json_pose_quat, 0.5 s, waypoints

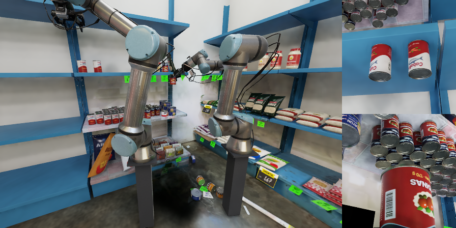R 495 49 785, 44 72 -54, -85 53 1, 53. L 199 656 1051, 84 14 -53, -17 99 0, 66. Camera -771 231 794, 96 -12 -26, -13 -99 -1
{"right": {"position": [0.495, 0.049, 0.785], "rotation": [0.418, -0.420, 0.770, 0.237], "gripper": 0.053}, "left": {"position": [0.199, 0.656, 1.051], "rotation": [0.484, -0.074, 0.871, 0.040], "gripper": 0.066}}

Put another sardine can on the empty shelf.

{"right": {"position": [0.539, 0.018, 0.905], "rotation": [0.424, -0.414, 0.772, 0.231], "gripper": 0.022}}
